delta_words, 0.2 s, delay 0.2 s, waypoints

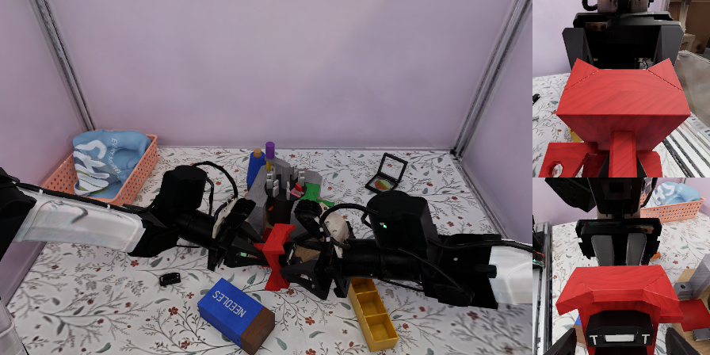R 45 476 355, -86 39 33, 37 1 93, 67. L 0 499 372, 92 15 -35, -36 0 -93, 14. Camera 679, 0 65 76, 100 0 0

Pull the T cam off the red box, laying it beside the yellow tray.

R left 4 up 4 tipaway 2 ccw 1 tipleft 1 open 1 L near 1 tipaway 0 close 14
